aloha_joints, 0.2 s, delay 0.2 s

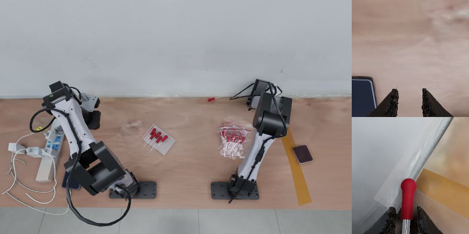R joints -18 128 73 14 29 35, 486 -466 15, 47 -68 -57, -87 -47 -16, 22. L joints 37 84 79 -78 6 36, 227 370 179, 17 0 -99, 0 -100 0, 25. Camera -105 28 859, 48 1 -88, 1 -100 -1
[0.647, 1.460, 1.383, -1.356, 0.109, 0.629, 0.27, -0.309, 2.229, 1.273, 0.243, 0.512, 0.607, 0.24]

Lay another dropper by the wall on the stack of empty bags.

[0.647, 1.460, 1.383, -1.356, 0.109, 0.629, 0.26, -0.312, 2.240, 1.274, 0.273, 0.502, 0.605, 0.00]
